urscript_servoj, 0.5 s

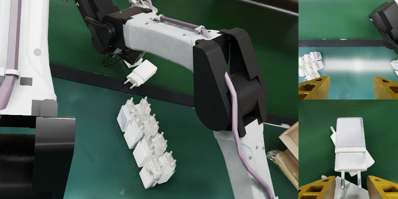R joints 42 140 108 -35 48 60, 480 57 37, 69 -38 -62, -48 -88 0, 34. L joints 12 78 98 -83 6 10, 281 249 308, 48 0 -88, 0 -100 0, 47. Camera -173 159 704, 58 -18 -79, 6 -96 27
servoj([0.7369, 2.4435, 1.8807, -0.6103, 0.8422, 1.0519]) # right
rq_move(162) # right
servoj([0.2021, 1.3534, 1.7103, -1.4447, 0.0998, 0.1818]) # left
rq_move(126) # left

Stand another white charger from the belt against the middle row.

servoj([0.7372, 2.4431, 1.8875, -0.6096, 0.8435, 1.0585]) # right
rq_move(123) # left
